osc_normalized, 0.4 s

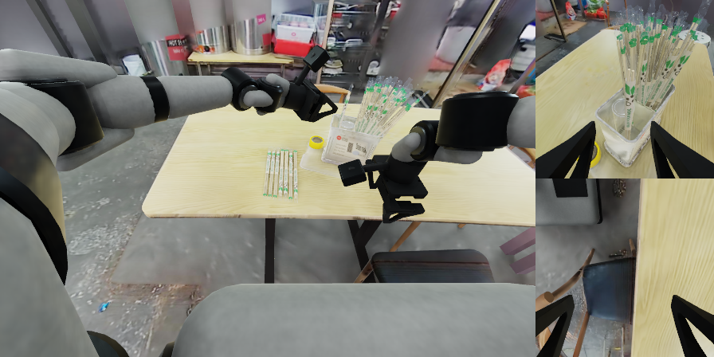R 356 -192 84, 3 -2 -100, 100 -2 3, 89. L 583 -99 191, 31 -89 -34, -94 -33 -1, 49. Base. Camera 64 58 458, 69 -1 -72, 0 -100 0

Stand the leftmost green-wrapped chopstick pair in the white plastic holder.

[0.000, 0.000, 0.000, 0.000, 0.000, 0.000, -0.98, -0.062, 0.259, 0.162, 0.005, -0.007, 0.008, -0.11, 0.000, 0.000, 0.000]
